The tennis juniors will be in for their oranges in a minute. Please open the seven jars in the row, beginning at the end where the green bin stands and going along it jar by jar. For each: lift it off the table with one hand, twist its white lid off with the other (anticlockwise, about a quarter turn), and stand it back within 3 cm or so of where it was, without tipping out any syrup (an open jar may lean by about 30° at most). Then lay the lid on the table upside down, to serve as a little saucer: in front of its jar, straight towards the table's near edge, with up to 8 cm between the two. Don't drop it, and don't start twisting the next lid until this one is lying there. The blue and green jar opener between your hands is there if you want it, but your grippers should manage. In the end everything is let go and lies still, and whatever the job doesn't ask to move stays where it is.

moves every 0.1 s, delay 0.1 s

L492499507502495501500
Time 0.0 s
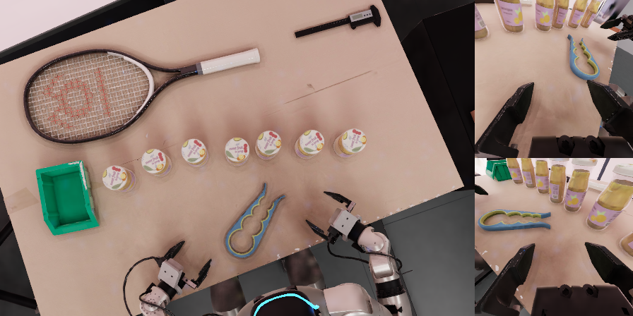C584 R551835254426543551555495583082e592807186 L475838227557537574582477448082e469810155

L484497513504490502500
L465494528508479505500
L451491538510471507500
L441491544512465507500
L438492543512464508500
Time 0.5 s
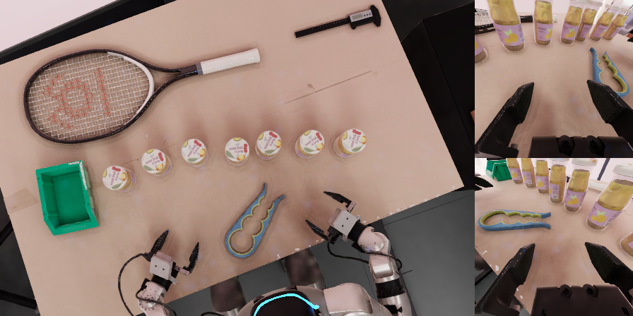C584 R551835254426543551555495583082e592807186 L461835240529529591596487474082e471815161

L437492543512463508500
L438491543512463509500
L445493537510466507500
L451493531508470507500
L465494522505479506500
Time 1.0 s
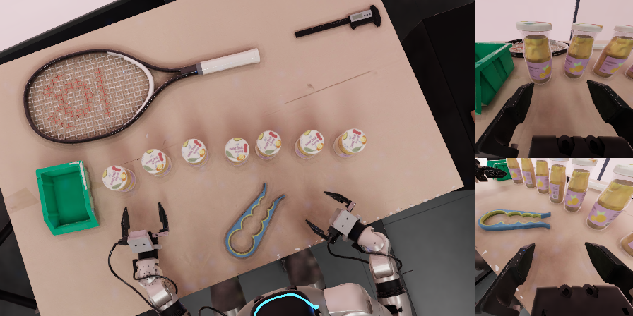C584 R551835254426543551555495583082e592807186 L437832258476512596597496525082e473822176

L476496515503486505500
L489498508502493503500
L496496505501497502500
L500495503
L501494504
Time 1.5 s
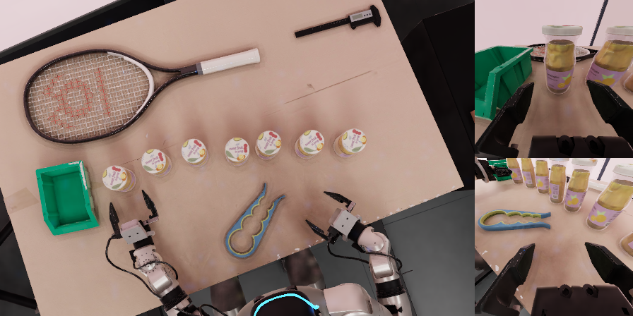C584 R551835254426543551555495583082e592807186 L430833261463510592593498538082e474823183

L502493504
L501493504
L502494504
L501496503
L501498502
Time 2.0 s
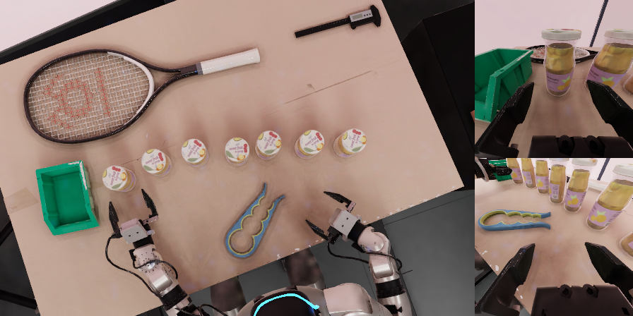C584 R551835254426543551555495583082e592807186 L430831262463508592593499537082e474823183

hold
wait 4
L498502504
L496503509
L491508519
L488511526
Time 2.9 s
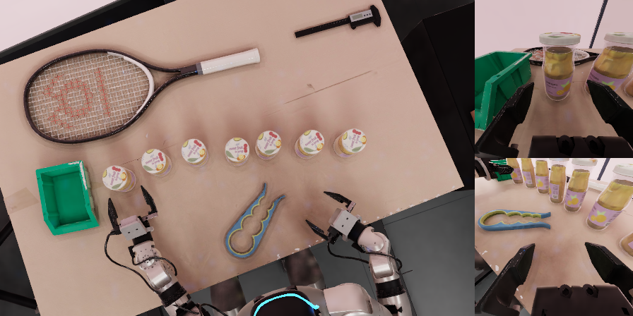C584 R551835254426543551555495583082e592807186 L429830266463507593593499537082e472822187

L488512528
L489513524
L493512516
L495509510
L498506504499500500462
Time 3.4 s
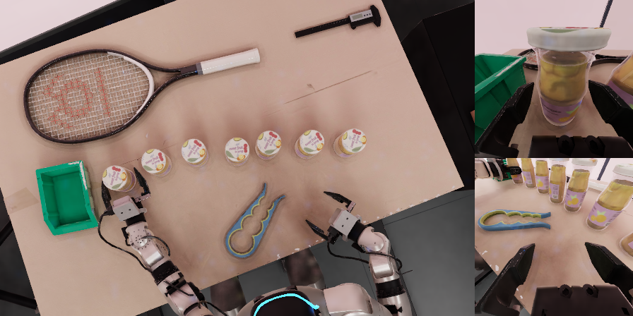C584 R551835254426543551555495583082e592807186 L425833276463508592593499538082e469817199

L500503501500501500462
L501501500500501500476
L501500500500501500484
R492493500499497500489 L501494500500500500484
R484486501499494500489 L501487500500500500484
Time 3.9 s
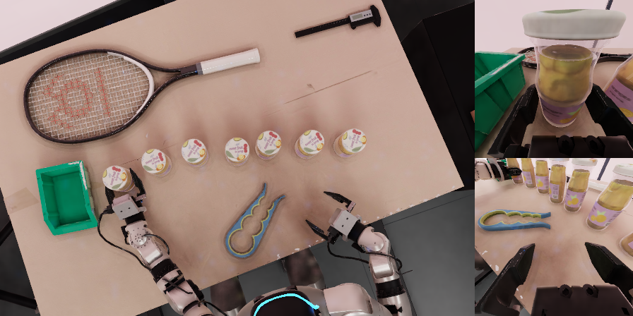C584 R551835254426544551554495584077e593807189 L425834276463509593593500537060e469817198

R467471501498487501494 L506475495501501500490
R455460502496482502500 L511464490502503500490
R448454501494479502500 L528462484504508501490
R448456500492479502500 L544464482506514502490
R450461493492481501500 L562472483507521501490
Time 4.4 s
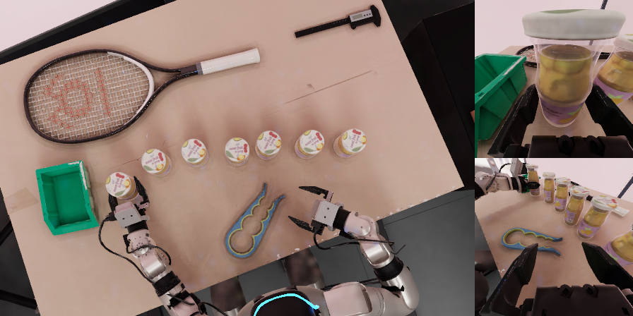C584 R531816258414542528530496595072e594806208 L432828268469514594595500531060e471821189

R452465488493484500500 L574479485506525500490
R463475486494488498500 L581482491506528500490
R472482488495491497500e480488539 L582485494506528501490
R484493492495495497500e489489522 L583487495506529500490
R490495496496497499500 L584490493505529500490
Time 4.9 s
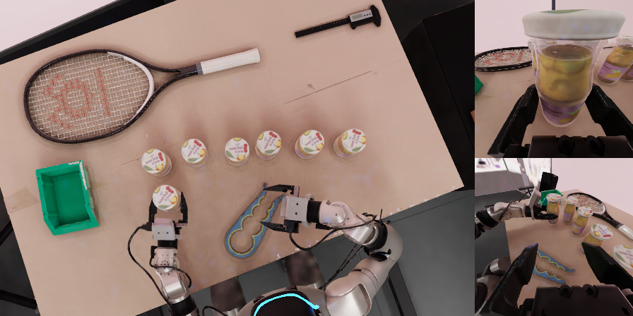C584 R514803254410542509510500599072e587804231 L465826263508513599600498492060e476823176

R496498500 L583489491505528500490
R498498501 L583490490505528500490
R500498502 L572491491505524499490
R500498502 L562492492504521499490
R500498503 L547492494504516498490
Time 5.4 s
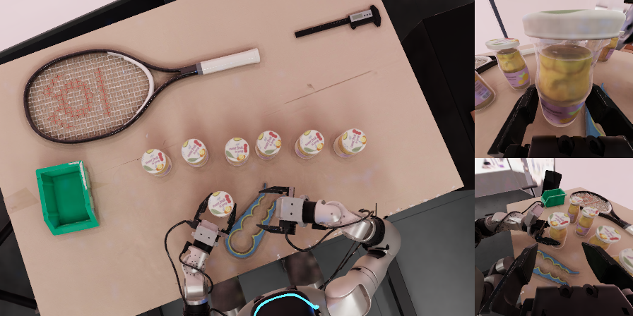C584 R513803253410543507509502600072e586802234 L495826259542512590591498458060e478823174

R500497503e503494501 L537491495504513499490
R500498503e503494501 L522492497503507498490
R499498501 L512491499503503498490
R499498500 L505491500503501498490
L503491501504501498490
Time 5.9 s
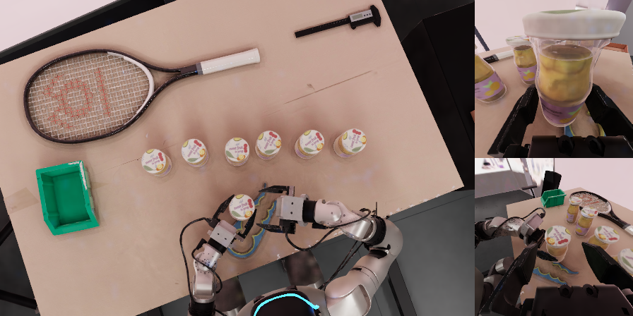C584 R513803254410543508510502600072e586801234 L506826257554512583584499446060e478824175

L503491501504500498490
L502491501504500498490
L502493501503500499490
L502495500
L501497500
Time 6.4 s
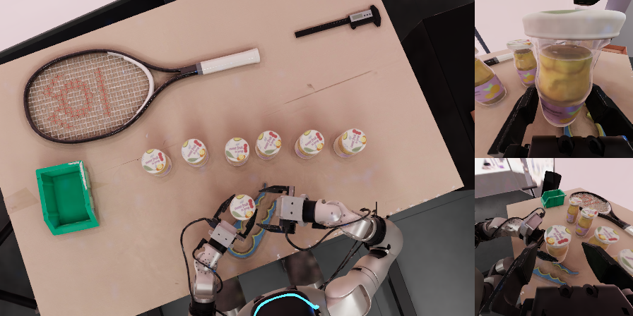C584 R513803253410543508510503600072e586801234 L506825257554510583584499445060e479824175

hold
hold
hold
hold
R496502500
R492504500
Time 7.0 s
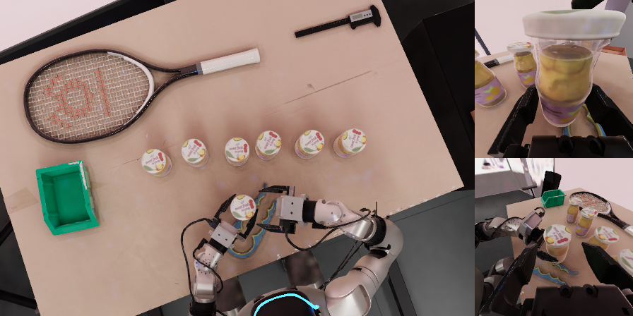C584 R513803254410543508510502599072e586801234 L507824257555508583584499445060e479824175

R483509499
R476513500
R476514501
R479516501
R485513502
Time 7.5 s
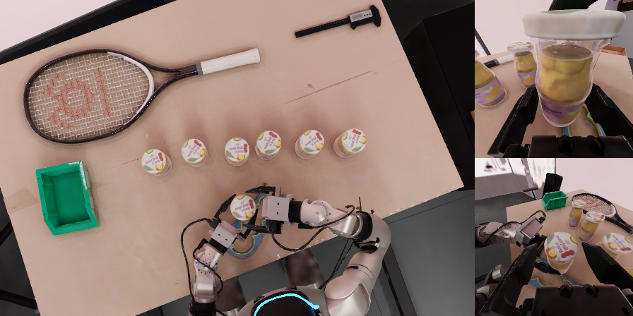C584 R505805253409541507509503600072e580804237 L507824257555508583584499445060e479824175

R488509502
R494504501501500499472
R498502500501500499472
R500500499501500500485
R500500499501500500486
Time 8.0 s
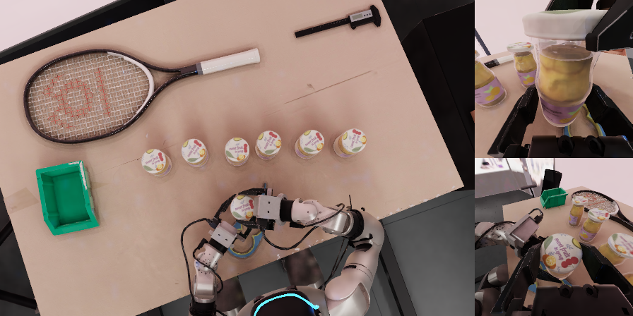C584 R501808254410543507510503599059e577805238 L507824257555508583584499445060e478824176

R499500498501496500486 L501500500500504500490
R499500498501492500486 L501500499500508500490
R500500498501482500490 L502500498499519499490
R499500496501474500490 L502500497499527499490
R499500496501468500490 L502500496500532499490
R499501495501466500490 L501500495499534498490
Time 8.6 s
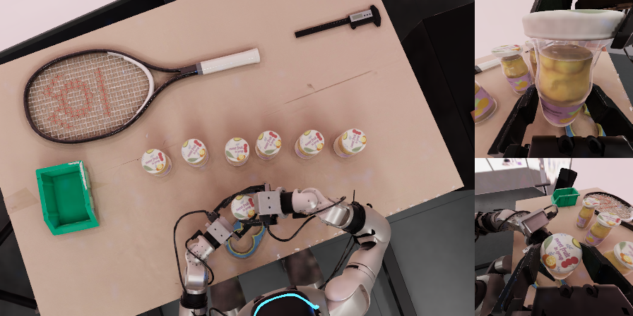C584 R502808253411543483483503599059e578800241 L508824257576509565565500424060e473822183

R500501495501466501490 L501501494499534498490
R501501495501467501490 L501501493498534498490
R501501496500473500490 L500502494498527498490
R501499498501479500490 L499501496498521499490
R500494499501488500490 L499500498498512499490
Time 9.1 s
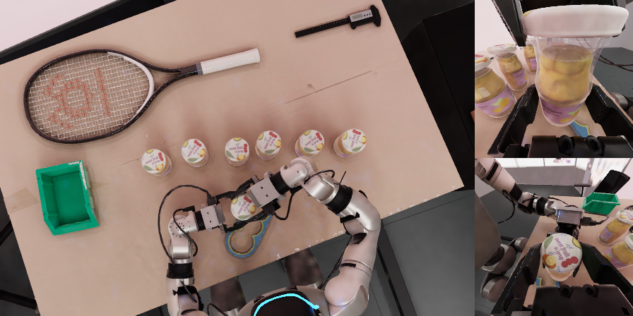C584 R502808251427542446442504581059e571795247 L509824255597508524524500403060e468817197

R500489500501494500490 L498499500499506499490
R499488499e501487504 L498498500e493493503
R499490499e502487504 L497496503e491493502
R499493498 L497495504
R498496497 L498495504499498498490
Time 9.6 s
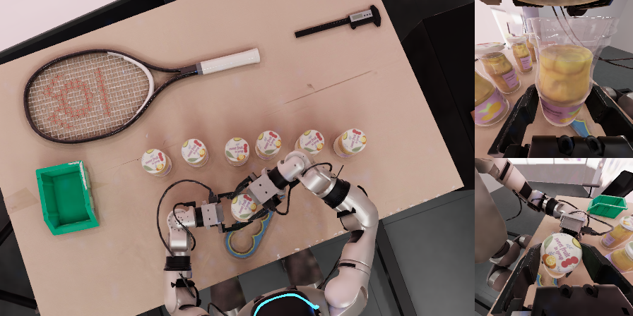C584 R502805252430543444438503579059e569792249 L509825253598508517517499401060e466815200

R498496498 L496497504
R499496499 L496497503
R499496499 L498498502
R499497499
R499498499
